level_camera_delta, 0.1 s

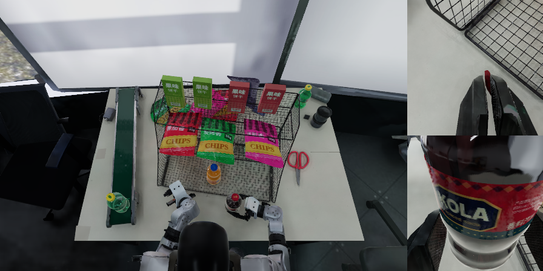R 91 1032 242, -93 22 31, 32 1 95, 61. L -146 1064 302, -45 70 55, 82 8 56, 4. Camera 1108, -2 88 48, 100 2 0

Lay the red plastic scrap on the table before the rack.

R500500500500500500460 L499497501502500500497
